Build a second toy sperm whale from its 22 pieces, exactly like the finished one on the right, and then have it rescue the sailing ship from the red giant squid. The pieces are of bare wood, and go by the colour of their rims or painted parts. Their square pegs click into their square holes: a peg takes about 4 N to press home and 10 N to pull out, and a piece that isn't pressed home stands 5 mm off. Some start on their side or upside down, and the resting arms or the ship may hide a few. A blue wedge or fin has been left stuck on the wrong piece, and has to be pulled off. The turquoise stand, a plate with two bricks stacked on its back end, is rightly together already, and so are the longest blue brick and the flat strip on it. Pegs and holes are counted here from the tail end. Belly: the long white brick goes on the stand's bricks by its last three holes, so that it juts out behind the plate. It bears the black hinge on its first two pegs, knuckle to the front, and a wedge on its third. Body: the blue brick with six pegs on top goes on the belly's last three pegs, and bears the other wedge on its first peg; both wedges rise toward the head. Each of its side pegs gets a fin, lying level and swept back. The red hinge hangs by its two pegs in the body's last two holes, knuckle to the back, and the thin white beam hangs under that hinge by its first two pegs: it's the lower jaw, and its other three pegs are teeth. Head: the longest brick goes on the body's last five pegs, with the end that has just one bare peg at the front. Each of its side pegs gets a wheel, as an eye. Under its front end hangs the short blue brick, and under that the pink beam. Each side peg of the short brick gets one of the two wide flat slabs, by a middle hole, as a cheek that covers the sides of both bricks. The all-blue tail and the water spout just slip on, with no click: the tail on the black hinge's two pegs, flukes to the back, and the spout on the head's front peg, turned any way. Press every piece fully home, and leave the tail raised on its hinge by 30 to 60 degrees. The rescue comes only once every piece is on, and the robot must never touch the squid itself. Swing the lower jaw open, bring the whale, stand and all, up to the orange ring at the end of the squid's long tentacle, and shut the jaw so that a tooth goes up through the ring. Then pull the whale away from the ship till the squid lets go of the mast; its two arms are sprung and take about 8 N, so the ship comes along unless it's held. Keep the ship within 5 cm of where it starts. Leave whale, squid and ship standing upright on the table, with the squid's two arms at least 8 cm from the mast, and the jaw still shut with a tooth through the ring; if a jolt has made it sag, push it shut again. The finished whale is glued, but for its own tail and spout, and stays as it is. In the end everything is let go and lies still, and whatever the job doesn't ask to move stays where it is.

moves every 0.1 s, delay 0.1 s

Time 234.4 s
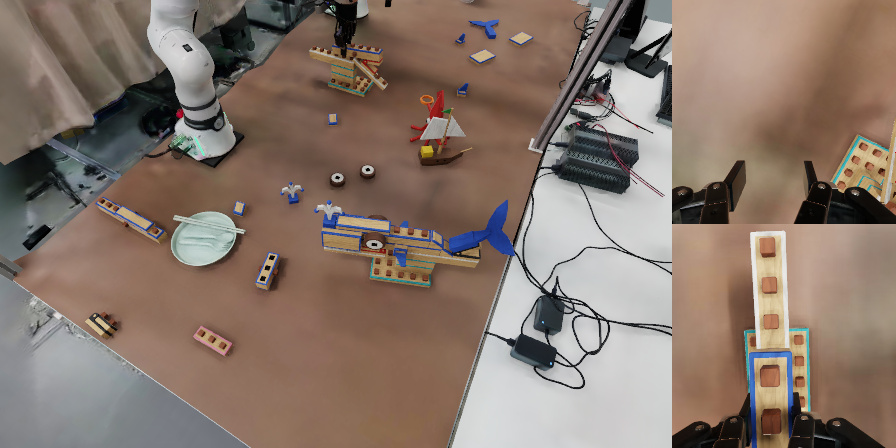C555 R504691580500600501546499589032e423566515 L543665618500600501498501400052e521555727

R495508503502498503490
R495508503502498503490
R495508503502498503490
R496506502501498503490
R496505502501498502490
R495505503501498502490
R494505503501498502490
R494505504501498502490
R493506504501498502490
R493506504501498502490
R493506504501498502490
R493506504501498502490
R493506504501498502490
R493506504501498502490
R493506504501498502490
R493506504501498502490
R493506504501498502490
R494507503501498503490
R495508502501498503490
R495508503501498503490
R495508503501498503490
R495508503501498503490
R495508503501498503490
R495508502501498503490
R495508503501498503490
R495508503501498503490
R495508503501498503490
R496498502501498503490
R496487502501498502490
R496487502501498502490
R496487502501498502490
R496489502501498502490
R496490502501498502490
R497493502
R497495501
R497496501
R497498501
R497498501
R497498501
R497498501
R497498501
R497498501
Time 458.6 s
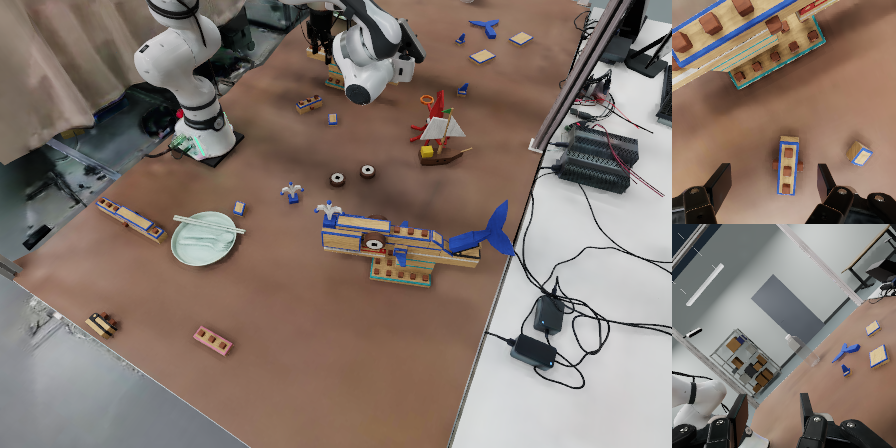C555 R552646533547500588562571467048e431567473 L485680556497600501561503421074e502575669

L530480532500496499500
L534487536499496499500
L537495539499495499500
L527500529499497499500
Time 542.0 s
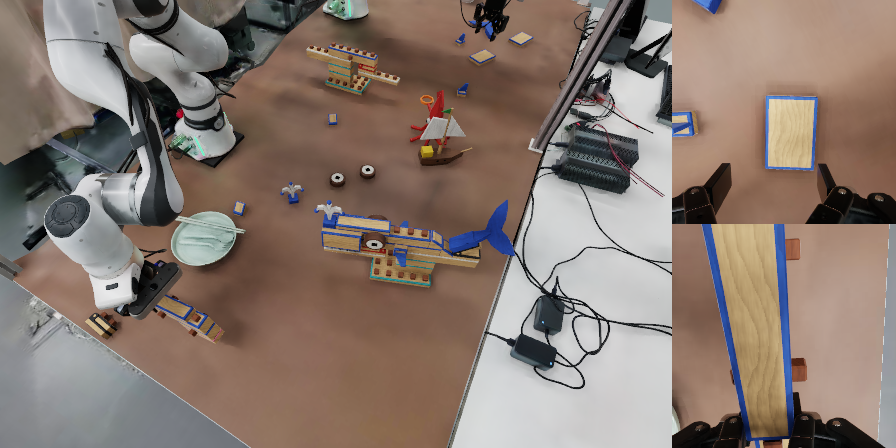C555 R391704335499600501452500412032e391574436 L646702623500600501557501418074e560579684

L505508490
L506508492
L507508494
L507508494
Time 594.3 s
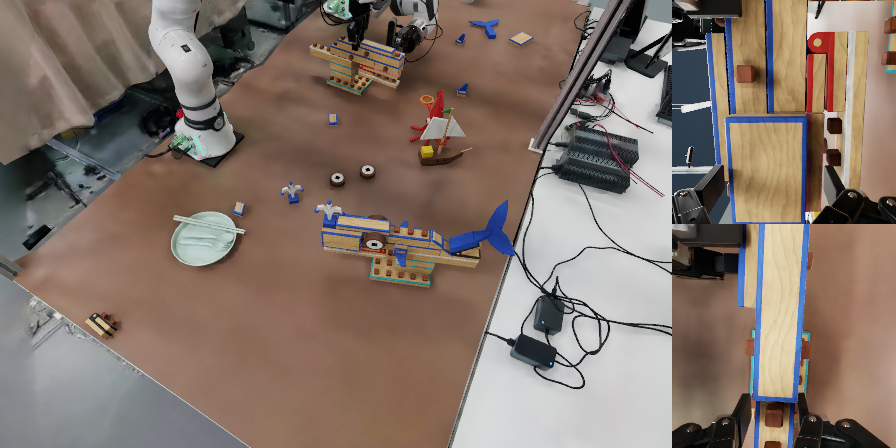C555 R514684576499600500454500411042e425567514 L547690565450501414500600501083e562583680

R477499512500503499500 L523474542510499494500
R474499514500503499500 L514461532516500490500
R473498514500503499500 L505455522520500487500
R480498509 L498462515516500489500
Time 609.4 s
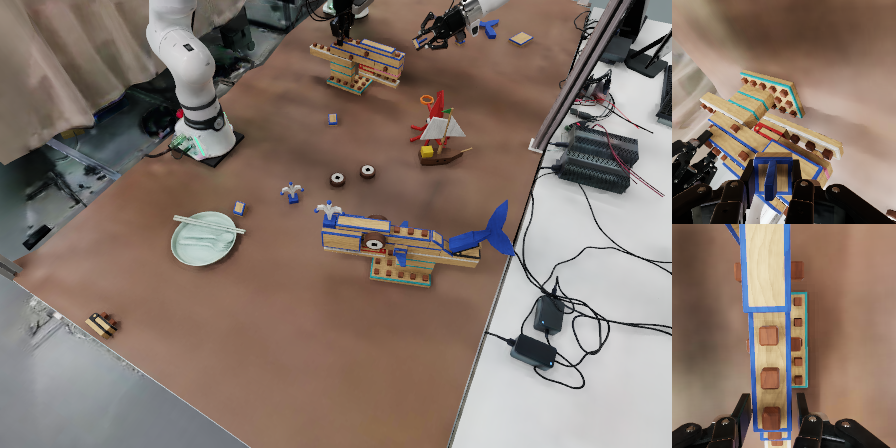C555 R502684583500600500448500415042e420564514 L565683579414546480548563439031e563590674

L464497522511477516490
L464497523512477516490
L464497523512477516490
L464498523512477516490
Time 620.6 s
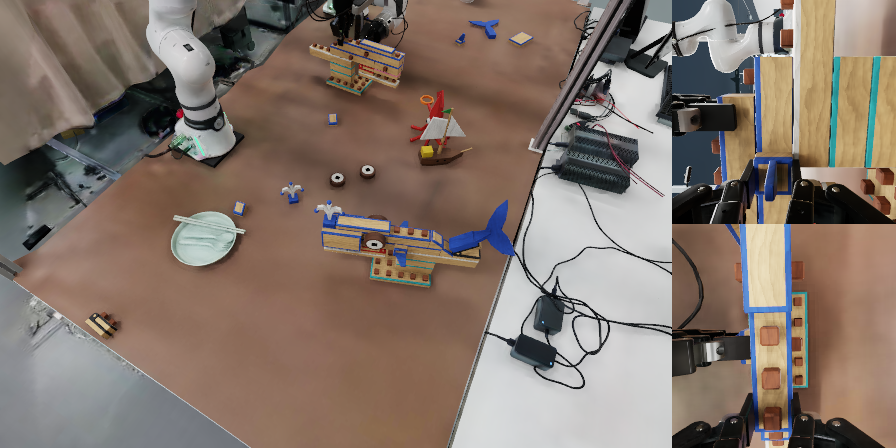C555 R502684583500600500448500415035e420564514 L514692581449502414500600502034e552577678

R500500500500500500518 L500500500500500500520
R500499500500500500512 L500499500500500500514
R502497502 L501497499
R502497502 L501497499
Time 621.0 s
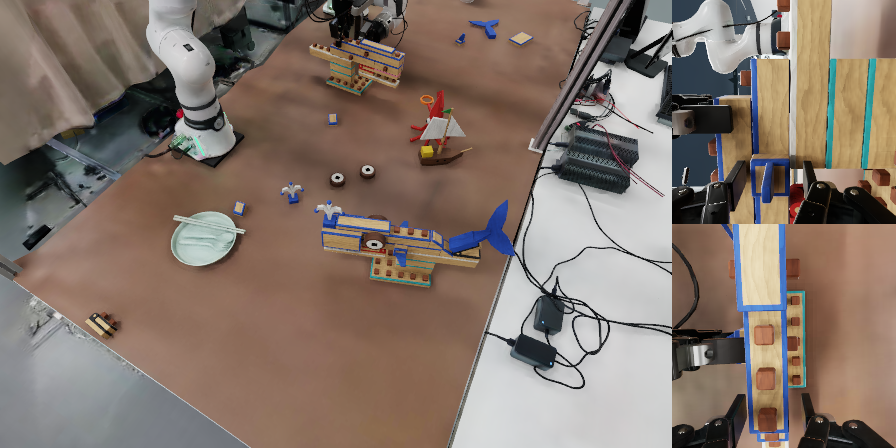C555 R501685583499600500448499415050e419564514 L513693582449502414501600502051e552577678

R502496502 L501497499
R502497502 L501497499
R502497502 L502497499
R502497502 L502497499
R502498502 L501498500
R502499501 L501498500
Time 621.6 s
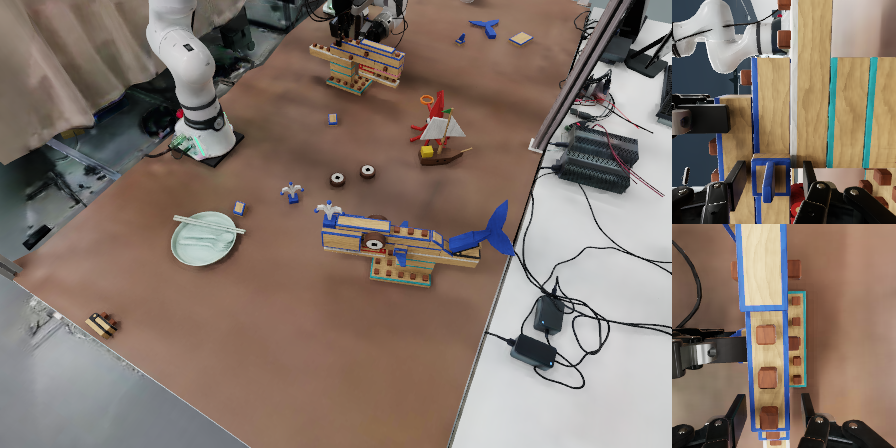C555 R501684583500600500448500415050e419564513 L514692581449502414501600502051e552577678

R501485501 L509498513
R501471500 L517498526
R500458500 L524497539
R498463498 L520497538
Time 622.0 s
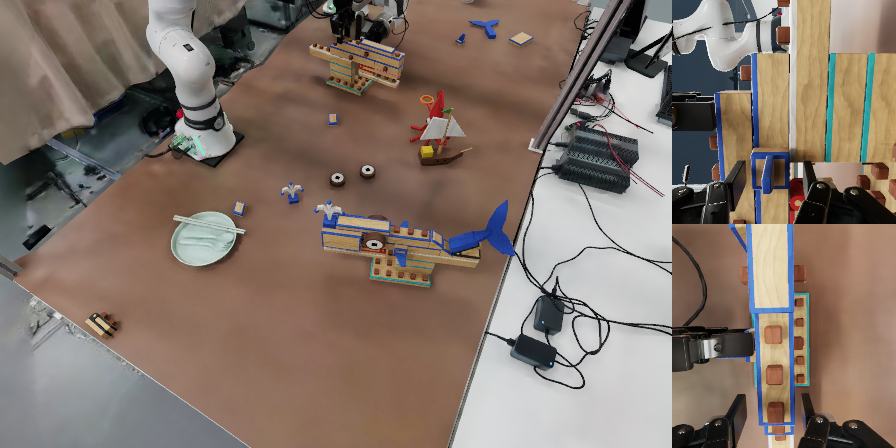C555 R502679584500600501448501415050e418563512 L517693584449502414501600502051e553577680

R496471486499504501500 L521495543
R495481474499507501500 L519493545
R495486463499510501500 L520493550
R495492467499509501500 L515493542
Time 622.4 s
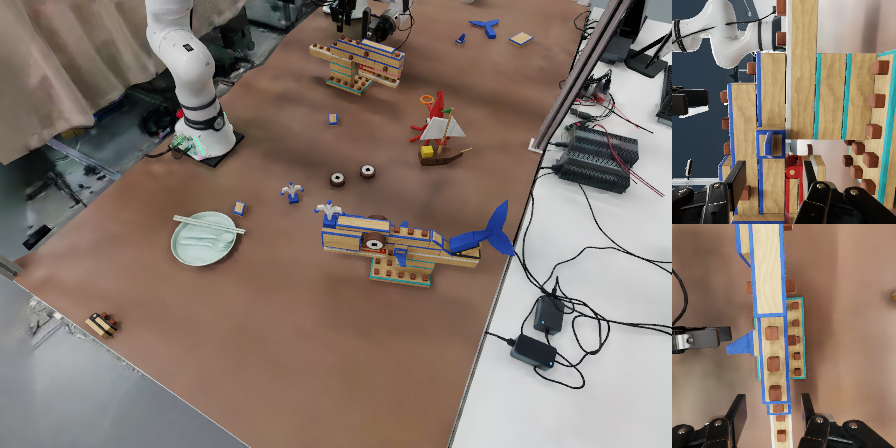C555 R503669579501600501443501418050e414560508 L525693595450502413500600502051e556576684

R493497460499510501500 L509491530499503495500
R491500456499512501500 L501489519499504490500
R490502449499514501500 L496488513499505486500
R490502459500511501500 L494491512501505488500
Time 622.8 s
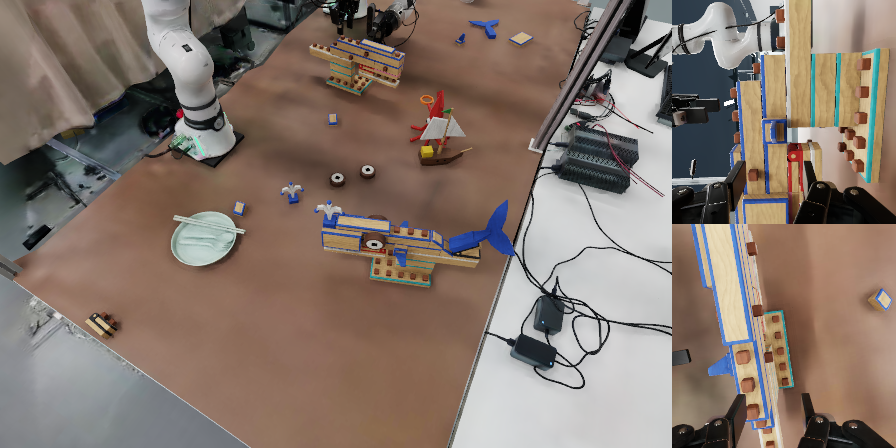C555 R503668568500600500434500425050e411558504 L528691598450504413507600501051e554573688

R491502458500512500530 L491492510502506486508
R491501457500513500530 L488493508502506484508
R492502453501515500530 L488493506502507482508
R493502462501511499516 L489495506502505486500
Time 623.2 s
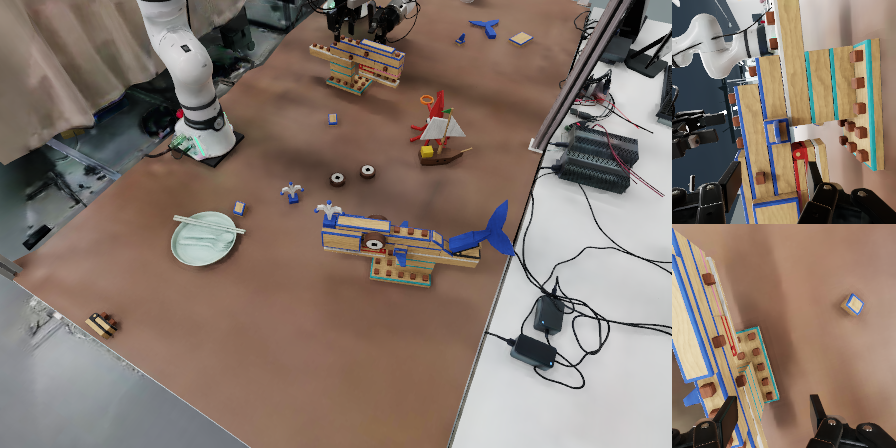C555 R502668556499600499425499433079e407557499 L527690598447512416521598501059e548568690

R493502460501512499500 L491494505502505486500
R492502459500513499500 L492495504501504485500
R492502453500514499500 L492495503501504482500
R494502462500511499500 L493496504501503486500
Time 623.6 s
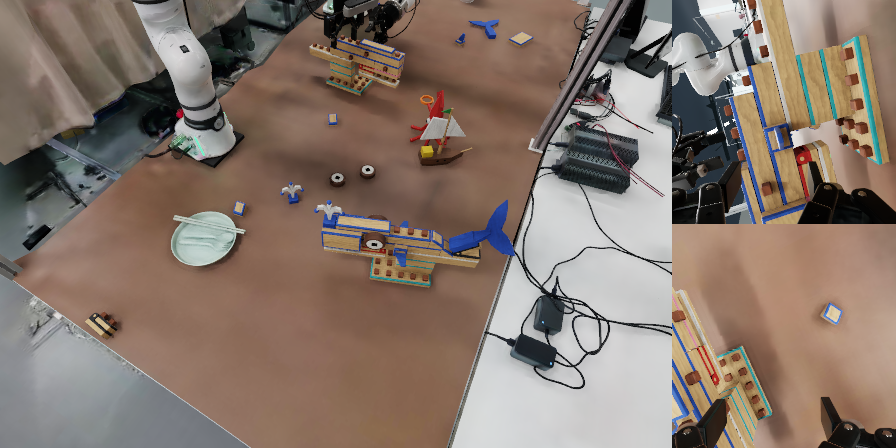C555 R502668546498600500419499442080e403556495 L526688597446518418532595500059e542565692

R494501460500511498500 L493495503501503486500
R494501457500512498500 L494495503501503485500
R494502452499514498500 L495496502501503482500
R494502461499511499500 L495496503501503486500
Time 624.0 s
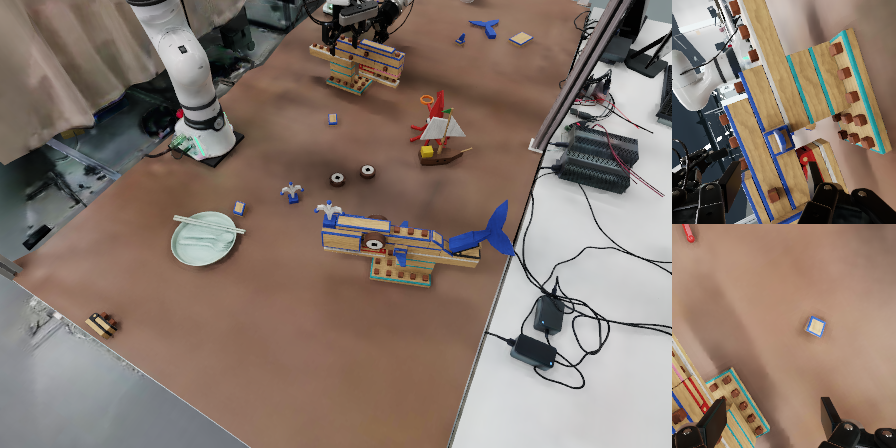C555 R502668535499600501412499452080e400555492 L524687596446526420544590499059e536562695

R494501460499511499500 L495495503501503486500
R494501458499512499500 L496495503500503485500
R494501452499514499500 L496495502500504483500
R494501462500511499500 L496496503500503486500
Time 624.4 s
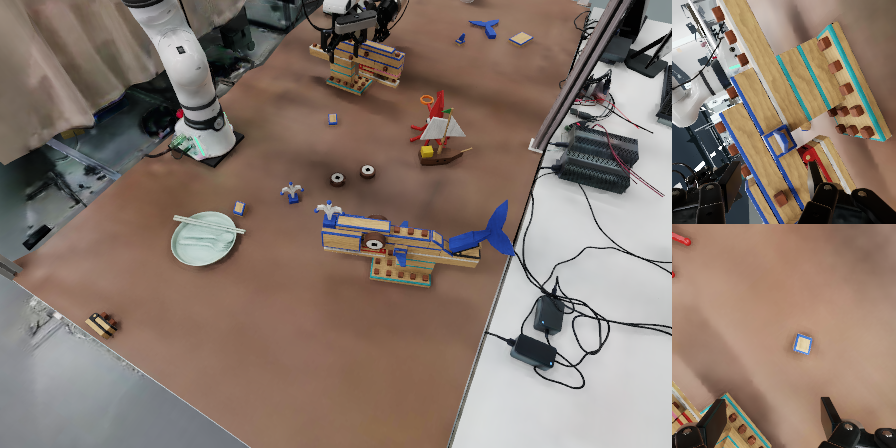C555 R502668523498600500407499463080e397555489 L523686595447533422556583497059e531560697

R493501460500511499500 L496495502500503486500
R493501459499512498500 L497495501500504485500
R493501453499514498500 L497495501500505483500
R493501463499511498500 L498496501500504487500
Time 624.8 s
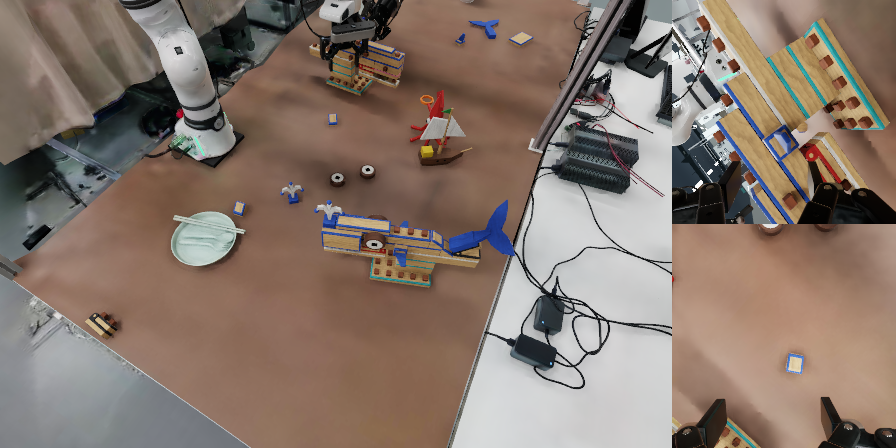C555 R501668510499600500403499477080e394554486 L522685594449540424567574494059e525558700

R493501462500511499500 L498495500500505486500
R493501460499512499500 L499495499500506486500
R494501453499514499500 L499496498499508484500
R494501463499510499500 L499496499500507487500
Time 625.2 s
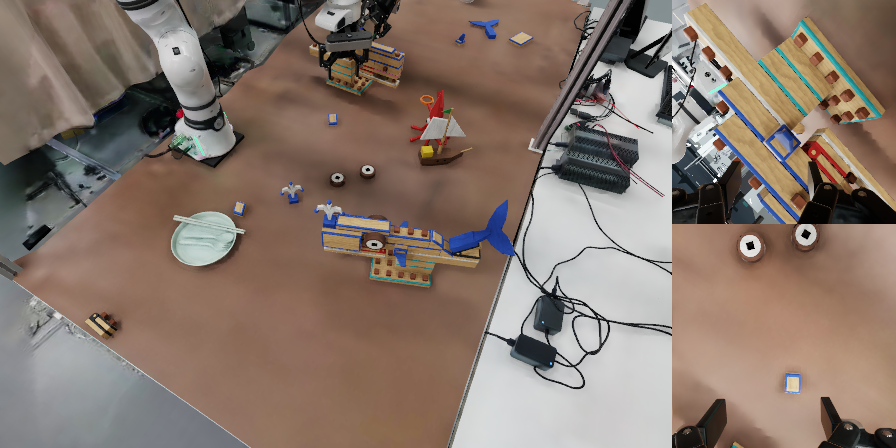C555 R501668498499600500401499489080e392554484 L521683593451546426575565490059e521557702

R493505462500511499500 L499497500500508487500
R493508461499512499500 L500497500500510486500
R493512456499513499500 L500497500499512484500
R494510466499510499500 L501497500500509488500
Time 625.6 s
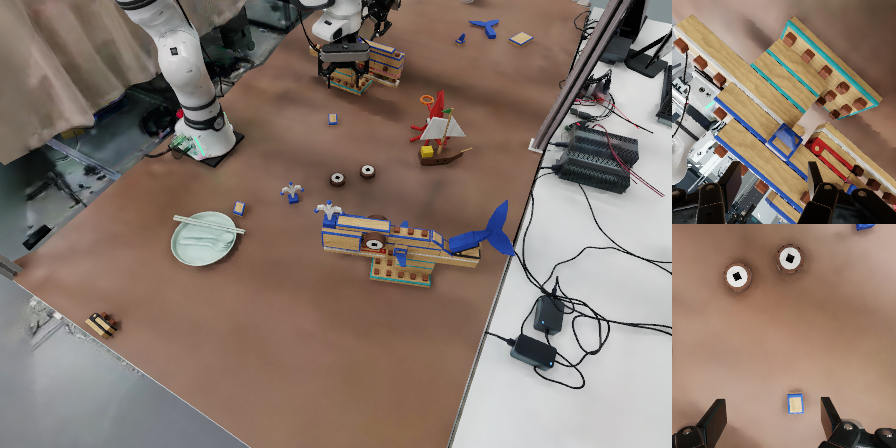C555 R500670487499600501400499500080e391555483 L521682592451551429581556484059e519557703

R495517468499509499500 L501497499499509488500
R496525470499509499500 L500498500500511487500
R496531468499510499500 L500498500499512486500
R497529472499508500500 L501498500500510488500
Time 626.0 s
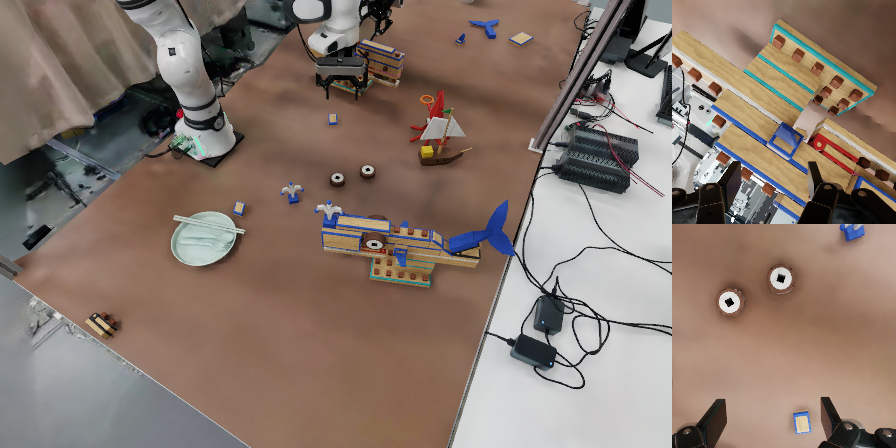C555 R499675479500600502400500510080e391555482 L520682591450555433585548476059e518557704

R498529474498507501500 L501498500500508489500
R500526478498506501500 L501499500500508490500
R501525480498506501500 L501499501500507491500
R501523481498505501500 L502499501500507492500
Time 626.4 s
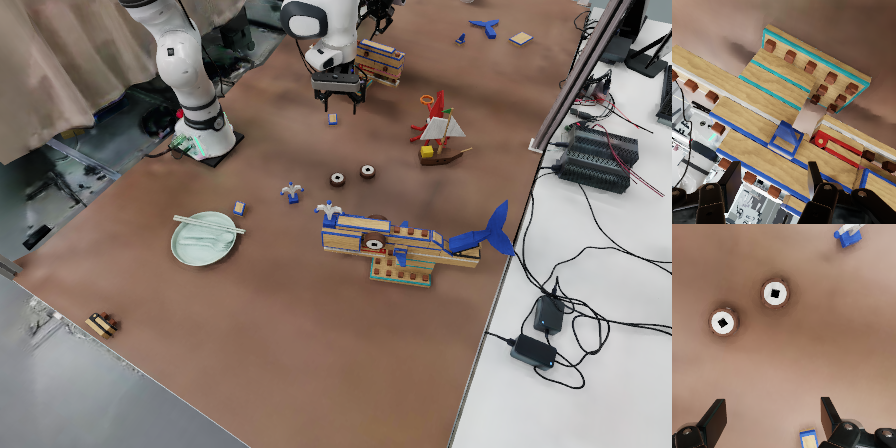C555 R499679473500600501401500515080e394555482 L520681591450558436586542471059e518557704

R501521484499504501500 L503499501500506493500
R501518486499504500500 L503499501500505493500
R501517488499503500500 L503499501500505494500
R500516489499503500500 L502499501500504494500
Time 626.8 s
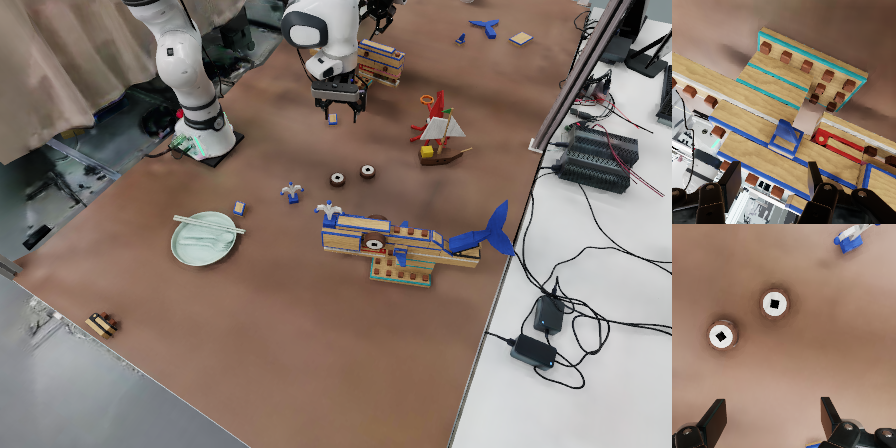C555 R499683470500600500402500518080e397555482 L519681590450560437586538467059e517557704

R499515490500503501500 L502499501500504494500
R499515490500503501500 L502499501500504494500
R500513492 L503499502501504495500
R501511494 L503500502501503496500
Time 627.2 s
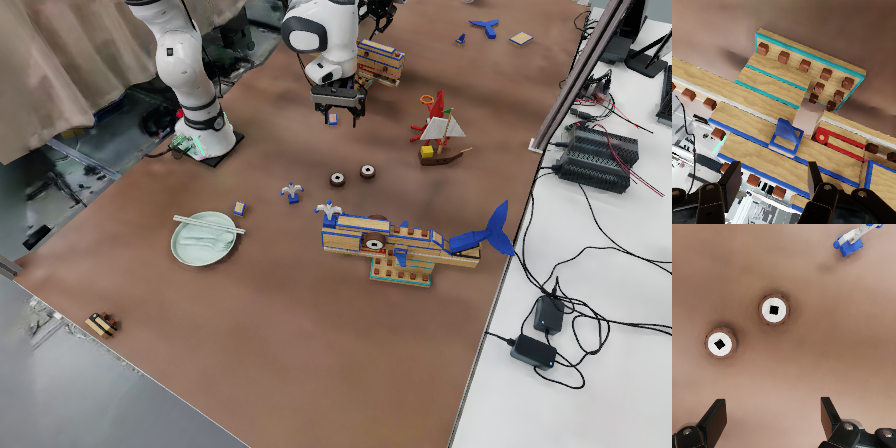C555 R499685468500600500402500520080e398555483 L519681590450561438586536465059e517557704

R501510496 L504500502501502496500
R501509497 L504500502501502497500
R501508497 L503499501
R501508498 L502499501
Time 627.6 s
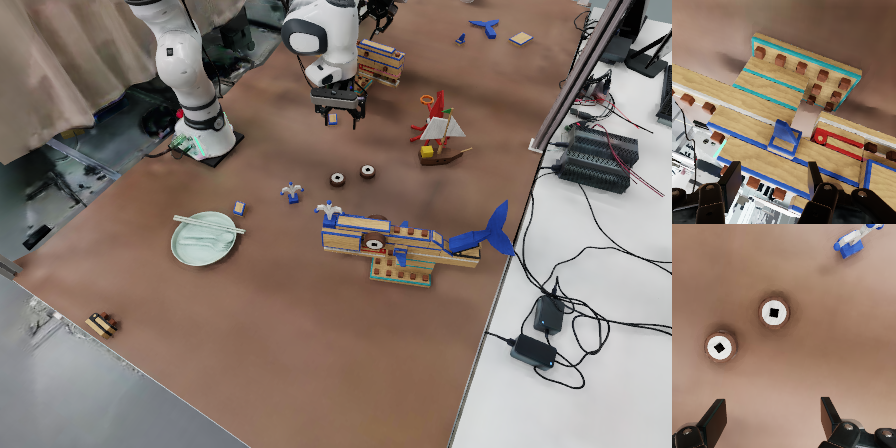C555 R499686467500600500402500521080e399555483 L520681591450562440587533463059e517557705

R501506500
R501503501
R501500502
R501498502
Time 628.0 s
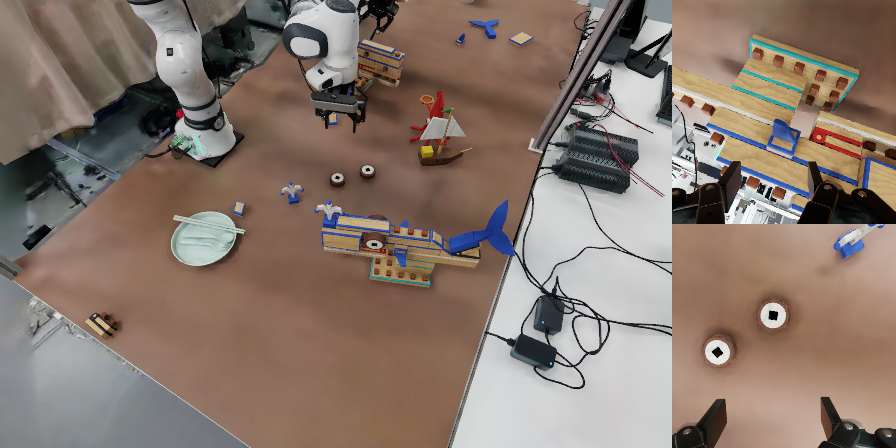C555 R499688466499600500402499522080e401555483 L520681591450563440587533463059e517556705

R501497502
R501497502
R501497501
R501497501
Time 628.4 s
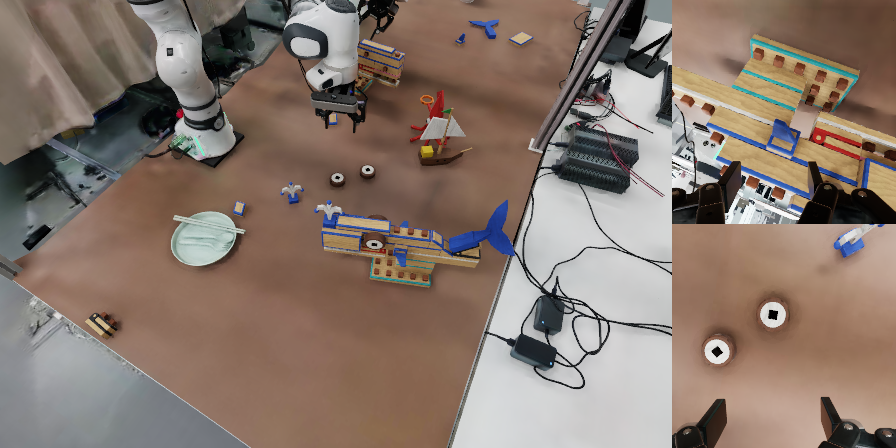C555 R499688467499600500402499522080e401555483 L520681591450563440587534463059e517556705

R501497500
R500498500
hold
hold
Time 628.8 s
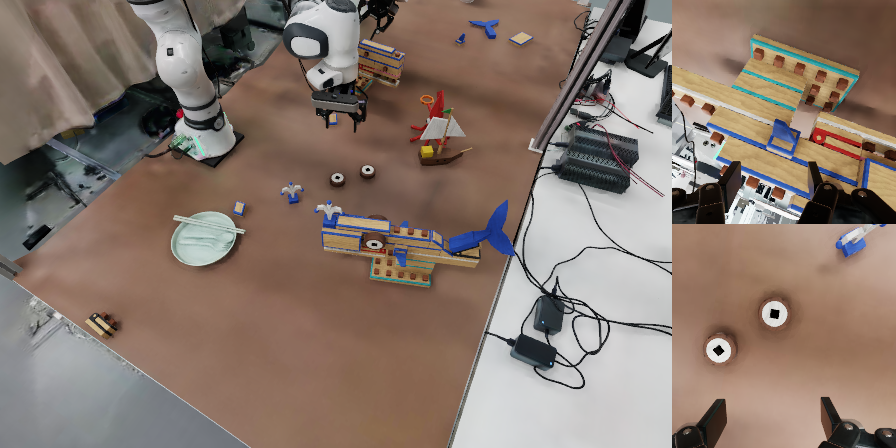C555 R499688467500600500402500521080e401555483 L520681591450563440587534463059e517556705

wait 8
R499509490500504500500 L499499499499503496500
R498520480500507500500 L498498498499507492500
R498531469500509500500 L498497497498510489500
R499531472499507500500 L499497495498508490500
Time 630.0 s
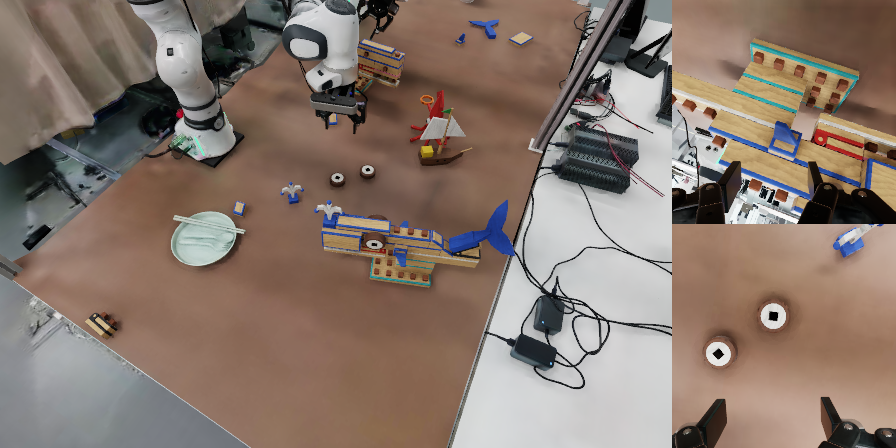C555 R499690463500600502404500527080e403556482 L520681591450565443586529458059e516556705

R499538469498508500500 L499497494498508490500
R500541467497509501500 L499498494497509488500
R500545463497510501500 L499498494497511487500
R500537468498507501500 L499498494497509490500
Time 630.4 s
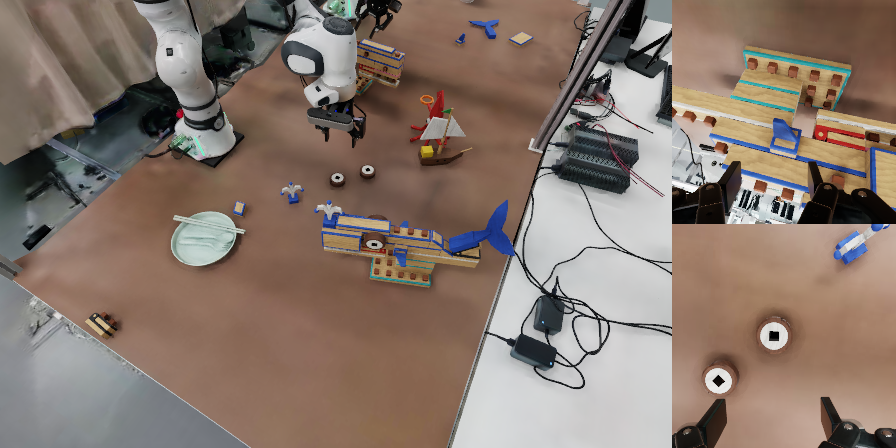C555 R498698456501600502406500535080e409557483 L519680590452570447584520450059e515556706

R501528476498504501500 L499497494497511487500
R503517484497502501500 L499497493496514484500
R505510490 L498496492496517481500
R505507492 L497495491495518480500
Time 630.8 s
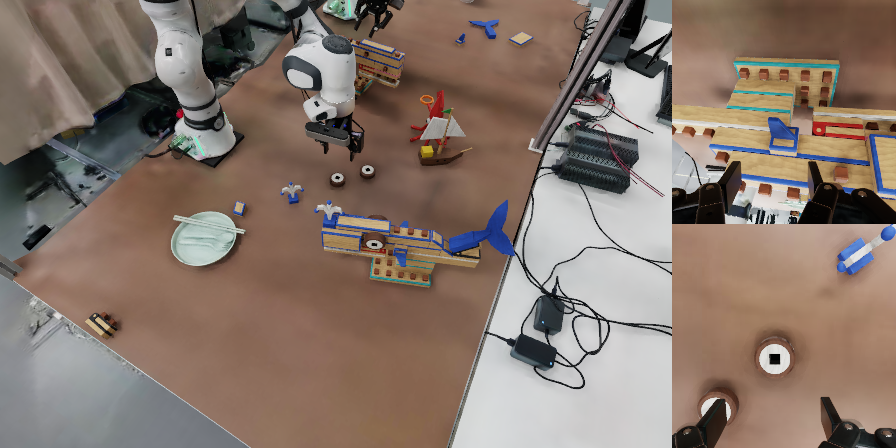C555 R498702453500600502407499537080e414558483 L519679590455575451580510441059e514556706

R504508492 L497495491495519480500
R503508493 L497495491495519480500
R502508494 L497495491495519480500
R501506496 L497495491495519480500
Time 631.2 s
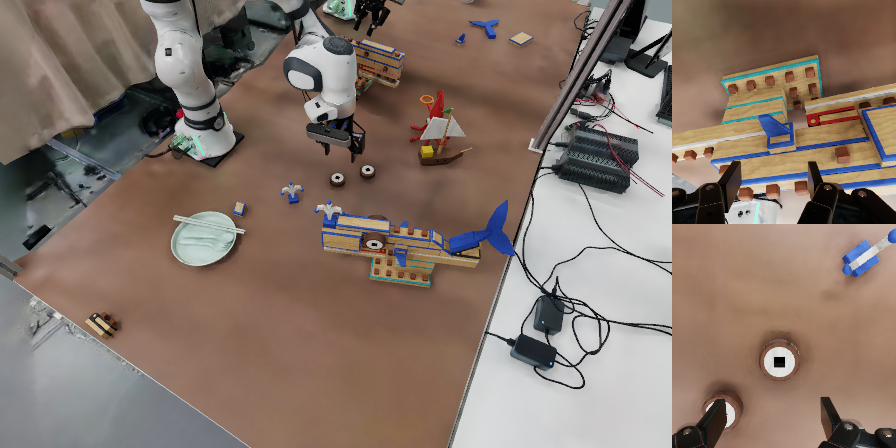C555 R498703451500600500407500537080e416559483 L518678588463583458566491426059e513556707

R501503499 L497495491496520481500
L497495491497521481500
R500497501 L497494490498522483500
R499497501 L496493489499522484500
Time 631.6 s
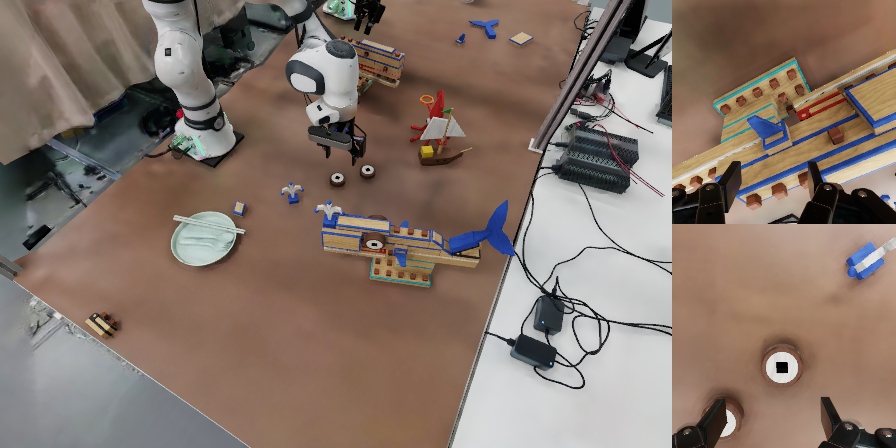C555 R499704451500600500407500538080e417559483 L518676587472589464546479414059e512556707

R498497500 L495493488500522486500
R498497501 L493493488502522488500
R498497501 L492494488504523489500
R498497501 L492494487505523491500
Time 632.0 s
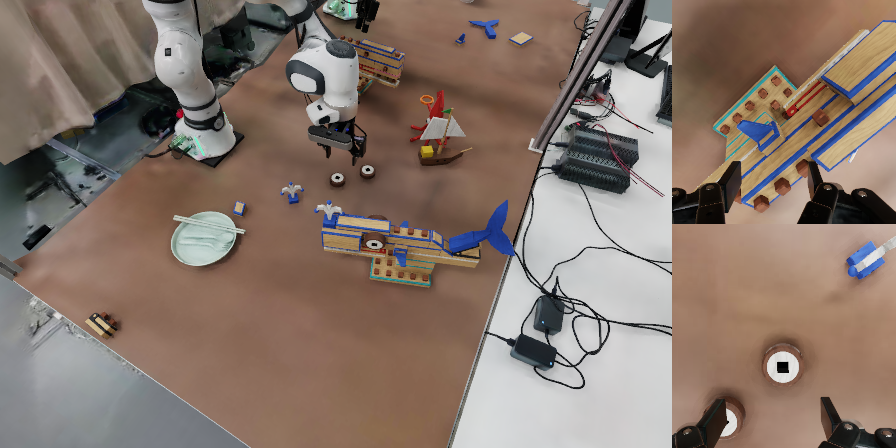C555 R499704450500600499407500538080e417559483 L517673585480594471521475405059e512556707

R498497501 L492495485506523492500
R498497501 L492497484507524492500
R498497501 L492498483507524493500
R498497502 L491499482508524493500
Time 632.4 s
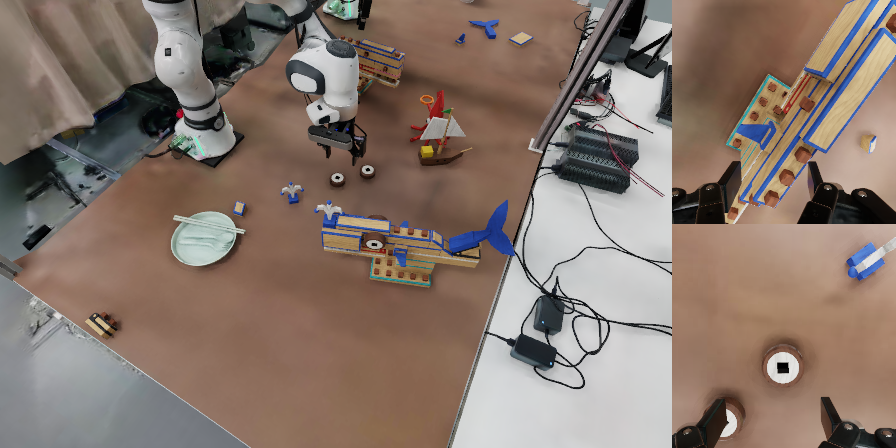C555 R499704450500600499407500538080e417559483 L517670584487597481496480402059e513557704

R498498502 L490499482508524494500
R498499502 L490498482508525494500
R497500502 L490500484506519498500
R496500502 L490500484506519498500
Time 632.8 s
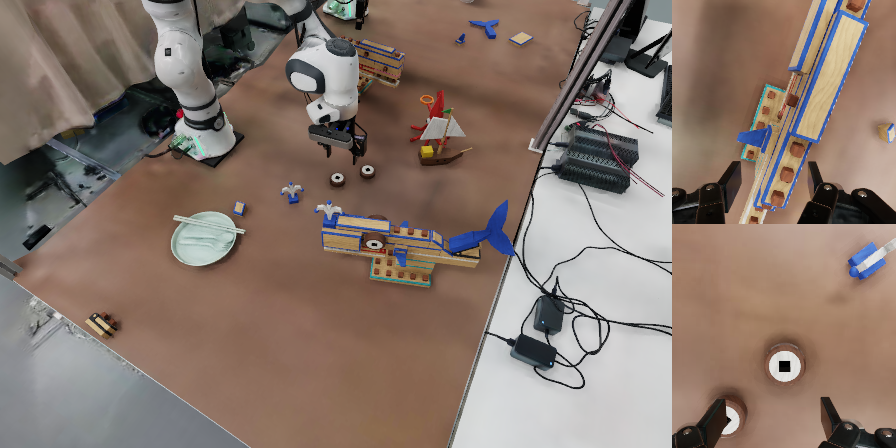C555 R499704450500600499407500538080e417559483 L516668581494599489476488404059e516558700

R496501501 L491501486507519498500
R497500501 L491501487507518498500
L490500486507519498500
L490500485507520497500
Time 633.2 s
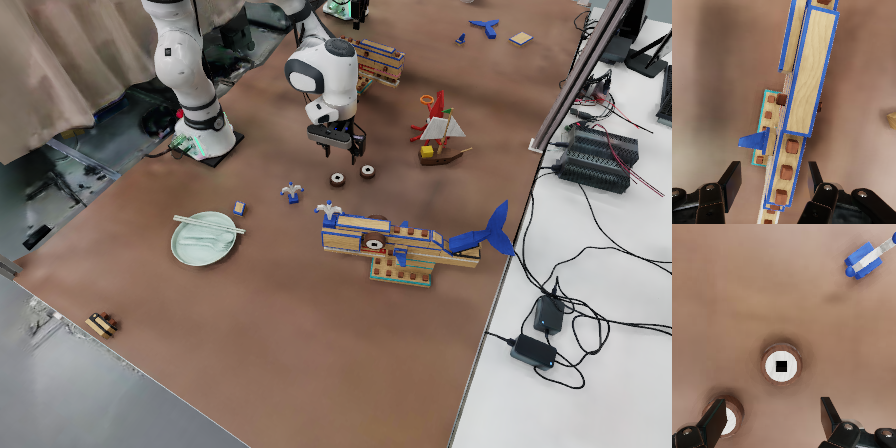C555 R499704451500600500407500538080e416559483 L515667580499600494464494407059e518559697

L491500486507519498500
L491502487505514500500
L492504489504510502500
L493506492503507503500
